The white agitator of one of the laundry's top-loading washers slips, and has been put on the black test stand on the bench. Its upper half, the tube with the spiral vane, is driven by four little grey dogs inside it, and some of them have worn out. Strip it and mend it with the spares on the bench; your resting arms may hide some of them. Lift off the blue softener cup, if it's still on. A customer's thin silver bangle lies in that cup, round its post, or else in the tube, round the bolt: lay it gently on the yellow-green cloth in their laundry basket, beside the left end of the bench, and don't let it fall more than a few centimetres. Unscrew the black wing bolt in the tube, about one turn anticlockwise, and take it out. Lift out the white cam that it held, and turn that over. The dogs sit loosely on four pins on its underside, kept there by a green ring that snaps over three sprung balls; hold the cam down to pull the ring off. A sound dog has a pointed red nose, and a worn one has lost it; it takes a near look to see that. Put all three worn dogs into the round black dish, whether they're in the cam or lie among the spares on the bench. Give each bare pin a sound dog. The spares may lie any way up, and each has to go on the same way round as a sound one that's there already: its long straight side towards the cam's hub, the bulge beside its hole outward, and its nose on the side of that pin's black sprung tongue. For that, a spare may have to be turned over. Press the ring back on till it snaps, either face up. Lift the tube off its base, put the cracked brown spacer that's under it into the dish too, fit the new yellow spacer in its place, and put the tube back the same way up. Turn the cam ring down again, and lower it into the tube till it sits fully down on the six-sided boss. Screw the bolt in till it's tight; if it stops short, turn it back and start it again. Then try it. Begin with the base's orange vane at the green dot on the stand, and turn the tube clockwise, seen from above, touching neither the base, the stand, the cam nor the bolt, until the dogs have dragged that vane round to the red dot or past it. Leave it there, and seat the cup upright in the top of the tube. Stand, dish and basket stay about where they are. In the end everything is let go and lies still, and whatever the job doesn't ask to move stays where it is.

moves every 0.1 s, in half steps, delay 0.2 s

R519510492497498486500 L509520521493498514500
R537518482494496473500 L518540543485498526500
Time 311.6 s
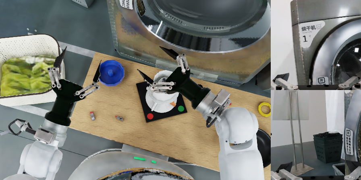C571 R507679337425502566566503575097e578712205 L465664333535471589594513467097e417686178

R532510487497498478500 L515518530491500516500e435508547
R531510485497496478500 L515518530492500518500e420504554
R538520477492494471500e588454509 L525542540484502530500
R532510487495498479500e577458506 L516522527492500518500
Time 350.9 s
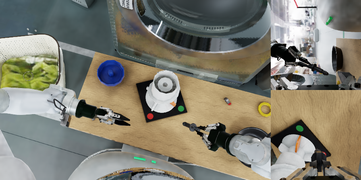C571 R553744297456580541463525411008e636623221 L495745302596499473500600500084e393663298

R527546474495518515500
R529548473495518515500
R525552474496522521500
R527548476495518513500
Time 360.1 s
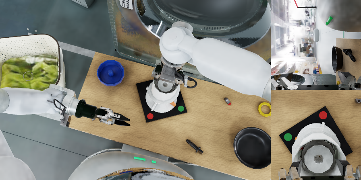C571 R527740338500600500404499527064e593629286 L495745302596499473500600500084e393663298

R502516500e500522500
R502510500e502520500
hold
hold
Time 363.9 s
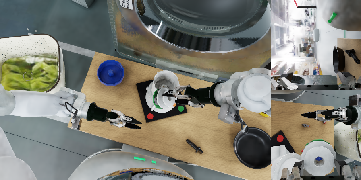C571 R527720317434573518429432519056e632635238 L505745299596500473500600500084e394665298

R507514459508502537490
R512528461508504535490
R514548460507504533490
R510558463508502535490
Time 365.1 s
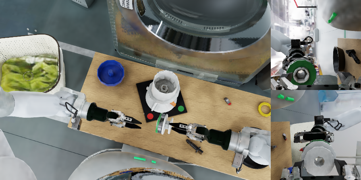C571 R529737297405515527486401504056e631656226 L505745299596499473500600500084e394666297

R492520493502500510490
R485516497502500508490
R483508498504500507490
R485508499503498505490 Le496506491
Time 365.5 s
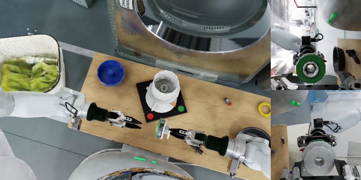C571 R528742295404506527494400502056e628663229 L505745299596499473500600500084e394666296

R487508499501498506490 Le494506491
R487508499501500506490
R487508497503500505490
R492502500
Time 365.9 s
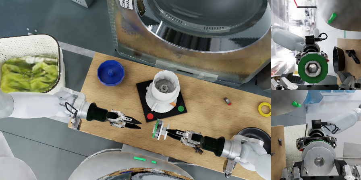C571 R526744294404502527498400501056e626667231 L505745299596500473500600500084e393666296

R496500501
hold
hold
R498496500
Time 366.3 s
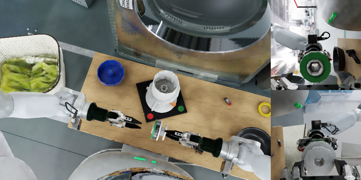C571 R525745294404500527500400500056e625669232 L505744299596499473500600500084e393666296

R498496500
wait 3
L520502496
L537502492
L543496491502502498500
L535496492
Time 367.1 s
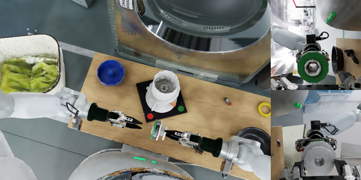C571 R525745294404500527500400500056e625669232 L507745299596500473499600500084e394667296

L524498497
L521496495
L518498496
L520496496
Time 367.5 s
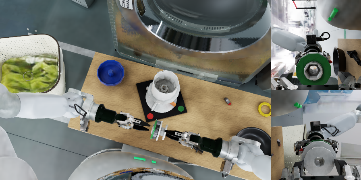C571 R525745294404500527500400500056e625669232 L513745297596500472500600500084e396669297

L518498496
L518496496
L518498496
L512498497
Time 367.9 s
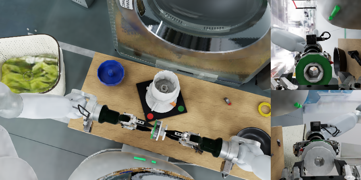C571 R525745294404500527500400500056e625669232 L516745297596500472500600501084e397669297

L506498499
hold
hold
hold
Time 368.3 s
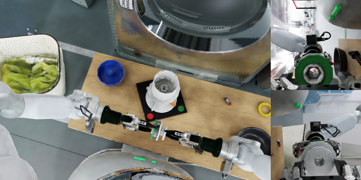C571 R525745294404500527500400500056e625669232 L518745296596500472500600500084e398670297

L502498500502500500492
L502498500502500500492
L500498500500500500484
L498500500500500500484
L500500500500500500484
L498502500500500500485
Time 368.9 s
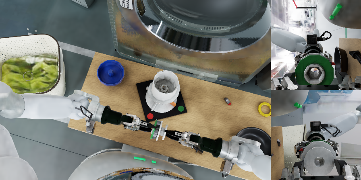C571 R525745294404500527500400500056e625669232 L518745296596499472501600501072e398670297

L498502500500500500492
L498502500500500500492
L500502500500500500492
hold
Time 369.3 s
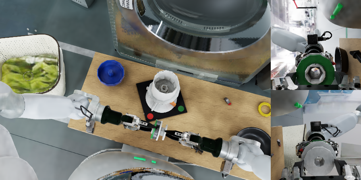C571 R525745294404500527500400500056e625669232 L518745296596499472501600501070e398670297

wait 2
R500500498500500500540
R500500498500500500540
R500502500500500500533
R502502500500500500514 L502496498
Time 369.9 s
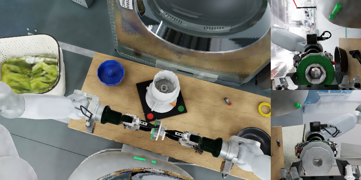C571 R524745294404500527500400500073e625669232 L518745296596500472501600501070e398670297

hold
hold
hold
hold
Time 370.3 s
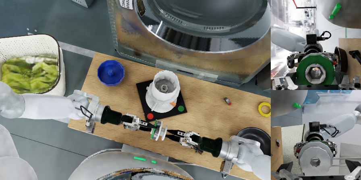C571 R525745294404499527501400500096e625669231 L518745296596500472501600501070e397669297

R517502494 L485504505504500507490
R533502491 L471508508508500517490
R537506490493502497500 L479510509511500524490
R533508491487502497500 L498508500512500528490
R525512491479502496500 L511504494515502530490
R521516491473504498500 L513506493515502531490
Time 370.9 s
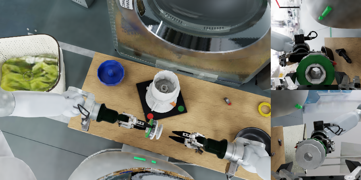C571 R530745293404500527500400502096e626668230 L514749298595516473486599507070e393664297

R512516491467506497500 L515504493515502530490
R505518493465506498500 L515504493515504530490
R500514492465506499500 L513508493513504532490
R500516492465506498500 L515506493513504532490e499490504
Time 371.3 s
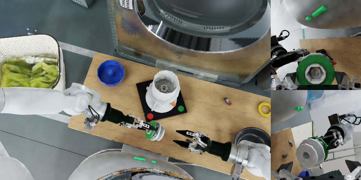C571 R533749292405508530499403523096e628665228 L515753297588541475463591519070e389656297

R500516492465508498500 L514506491513504532490e506496507
R500516492465508499500 L517504494515504530490
R498516490465508499500e506480509 L517506494515506530490
R500516492465510499500e506476511 L518506496513506532490
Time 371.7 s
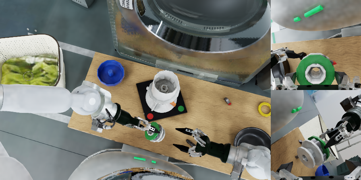C571 R533753291407518532500412548096e629662227 L516757296573565479441576528070e390653299

R497518486465510499500 L517508494513506532490
R499520484465512499500 L518506496513506532490
R498516490465514499500 L515510495513506532490
R498516492465514499500 L516510499513506532490e573516535
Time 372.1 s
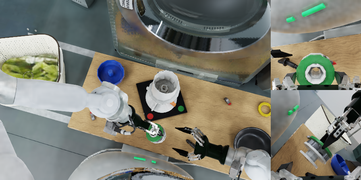C571 R533757290410527535505427568096e630658228 L518760295554583483426556537070e399654306

R498516492467514501500 L514510497511506532490e581520533
R500516490469514501500 L516510499511506532490
R500518490469516501500 L515514501514506534490
R498516492469518501500 L513514503514506534490
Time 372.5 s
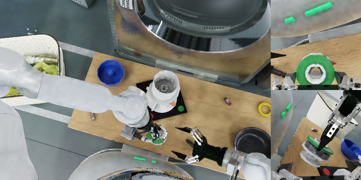C571 R533761290414536537513446583096e631656228 L520763294531594489417533544070e414656314

R498516490467518501500 L508524500511506530490
R498516490470518503500 L509532504508504527490
R498512492476516501500 L503542505506502519490
R498510492482512500500 L501544504504500509490
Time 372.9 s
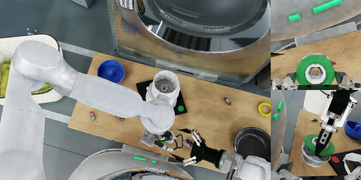C571 R534765289419544539526466591096e632654228 L522766294508600496414509550070e434659318

R497504495486508501500 L495542503502500508490
R499504496490506502500 L498532502
R499504496492506502500e501504487 L500524502
R499504496494504499500e501504487 L498514502
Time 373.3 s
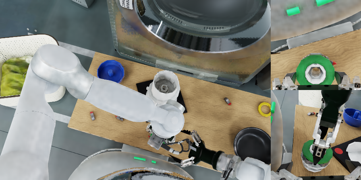C571 R533767288423549540534478592096e632654227 L523774294501600499414501551070e443662318

R500504498488508501500 L500506500
R500508500482516502500
R499508496484514501500
R496508493482514502500
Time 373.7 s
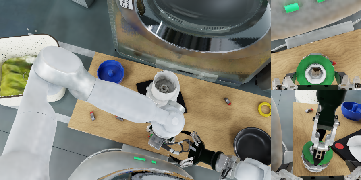C571 R534769288425552541540486591096e632654226 L523777294500600499414501551070e444663317

R499512494480516502500
R497508495484514503500
R497504495492506502500
R495498497
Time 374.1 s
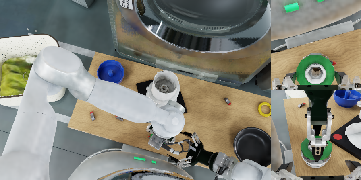C571 R534771288429557542550498587096e632655226 L523777294500600499414501551070e444663317

R498498498
R498498498
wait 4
R480514511
R465526518
R469522515
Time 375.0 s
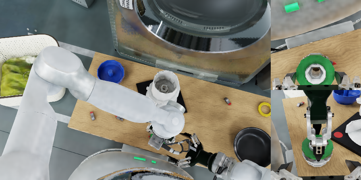C571 R533772288430557542551500586096e631655226 L523777294500600499414501551070e444663317

R476520513
R481522514
R478520513
R486514511
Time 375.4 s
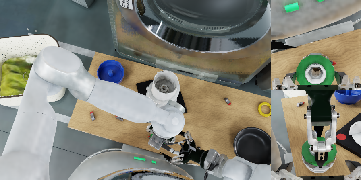C571 R527776291429557542551500586096e628660232 L523777294500600499414501551070e444663317

R490512508
R492512508
R491512506
R492512508
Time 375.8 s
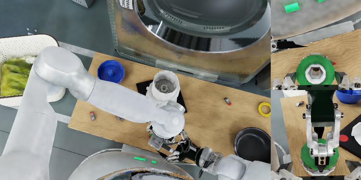C571 R524778292429557542551500586096e627663234 L523777294500600499414501551070e444663317

R492512508
R492510508
R495508505
R498504502
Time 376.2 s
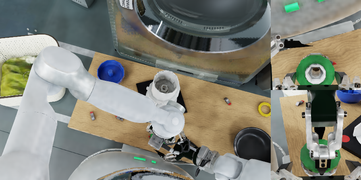C571 R522780293429557542551500586096e625665236 L523777294500600499414501551070e444663317

R502504502
hold
hold
R500502502500502500460
R500502502500502500460
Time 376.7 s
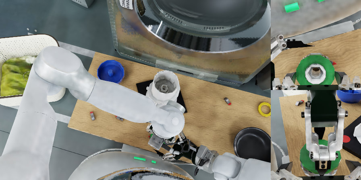C571 R522780294429557542551500586096e625665236 L523777294500600499414501551070e444663317

R500500500500500500469
R500500500500500500486
R500500500500500500486
R500500500500500500486
